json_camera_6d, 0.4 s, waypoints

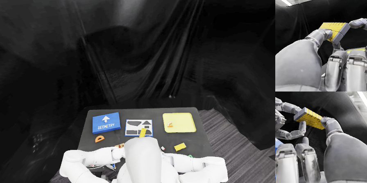R 63 381 1043, -74 -63 -25, 43 -15 -89, 51, tips -50 -67 201, -49 -128 201, -22 -77 99, -3 -78 93, 16 -85 82. L 20 365 1040, 70 -64 -31, 66 43 62, 9, tips -44 82 193, -45 99 191, -28 75 100, -8 77 94, 9 86 86. Camera 1231, -3 -66 -75
{"right": {"position": [0.063, 0.381, 1.043], "rotation": [-0.524, 0.764, -0.377, 0.428, -0.146, -0.892], "gripper": 0.051, "thumb": [-0.050, -0.067, 0.201], "index": [-0.049, -0.128, 0.201], "middle": [-0.022, -0.077, 0.099], "ring": [-0.003, -0.078, 0.093], "little": [0.016, -0.085, 0.082]}, "left": {"position": [0.020, 0.365, 1.040], "rotation": [0.265, 0.637, -0.724, 0.659, 0.428, 0.618], "gripper": 0.009, "thumb": [-0.044, 0.082, 0.193], "index": [-0.045, 0.099, 0.191], "middle": [-0.028, 0.075, 0.100], "ring": [-0.008, 0.077, 0.094], "little": [0.009, 0.086, 0.086]}}

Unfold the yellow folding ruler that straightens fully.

{"right": {"position": [0.066, 0.364, 1.066], "rotation": [-0.535, 0.802, -0.264, 0.193, -0.188, -0.963], "gripper": 0.054, "thumb": [-0.050, -0.067, 0.201], "index": [-0.049, -0.128, 0.201], "middle": [-0.022, -0.077, 0.099], "ring": [-0.003, -0.078, 0.093], "little": [0.016, -0.085, 0.082]}, "left": {"position": [0.012, 0.358, 1.063], "rotation": [0.514, 0.783, -0.350, 0.184, 0.298, 0.937], "gripper": 0.000, "thumb": [-0.044, 0.082, 0.193], "index": [-0.045, 0.099, 0.191], "middle": [-0.028, 0.075, 0.100], "ring": [-0.008, 0.077, 0.094], "little": [0.009, 0.086, 0.086]}}
